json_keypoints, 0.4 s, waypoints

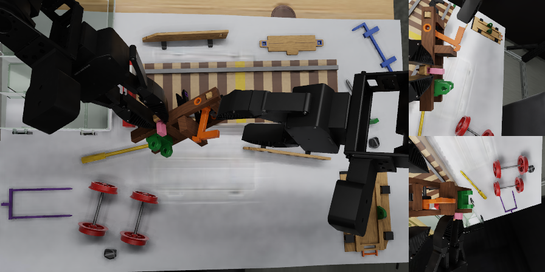R 347 -88 208, 6 74 -67, 34 61 71, 70. L 361 19 171, -43 -59 -68, -37 80 -46, 14. Camera 295 -1 699, 7 -10 -99, -1 -100 9
{"right": {"points": [340.1, -176.8, 288.2, 331.8, -115.5, 175.9, 362.3, -60.0, 240.2]}, "left": {"points": [412.5, 90.2, 253.1, 354.6, 32.8, 163.4, 367.3, 5.4, 179.2]}}

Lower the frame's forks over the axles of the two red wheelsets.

{"right": {"points": [334.4, -156.5, 278.7, 328.4, -95.0, 166.1, 357.5, -38.9, 232.5]}, "left": {"points": [418.2, 102.0, 251.5, 362.7, 34.8, 168.4, 370.8, 19.2, 178.0]}}
